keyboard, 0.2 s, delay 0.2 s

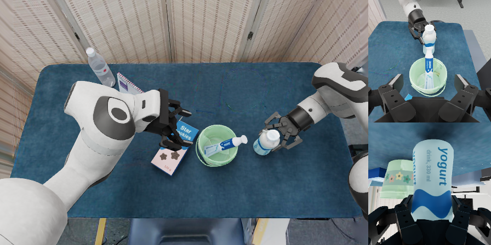R 296 778 248, -78 39 -50, 54 0 -84, 61. L 5 614 235, 76 65 2, 3 -1 -100, 85. Camera 896, -1 92 38, 100 2 0

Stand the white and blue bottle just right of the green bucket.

R> f13 x40 L> x1
